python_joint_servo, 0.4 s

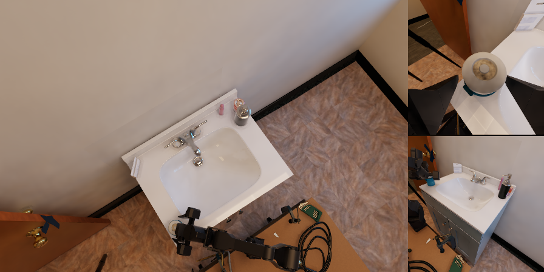R joints 44 68 38 -12 0 0, 246 236 58, 53 51 -68, 69 -72 -1, 86. Camera 195 135 1475, 22 -14 -96, -54 -84 0
arm.servo_j([0.765, 1.189, 0.661, -0.216, 0.000, 0.005])
arm.gripper.move(0.086)

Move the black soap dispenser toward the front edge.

arm.servo_j([0.766, 1.138, 0.724, -0.330, -0.001, 0.005])
